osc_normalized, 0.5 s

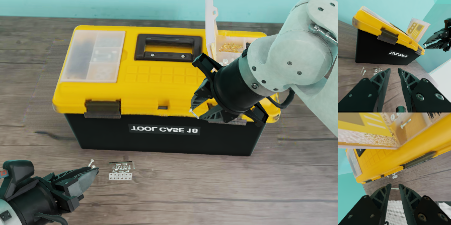R 548 -110 228, 26 49 -83, -43 -72 -55, 21. L 481 84 140, 70 -65 -30, -45 -72 53, 19. Camera 89 -51 784, 64 -1 -77, -2 -100 0

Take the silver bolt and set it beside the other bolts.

[-0.138, 0.356, -0.101, 0.280, 0.191, -0.127, 0.76, -0.023, -0.140, 0.185, -0.262, 0.062, 0.009, 0.51]
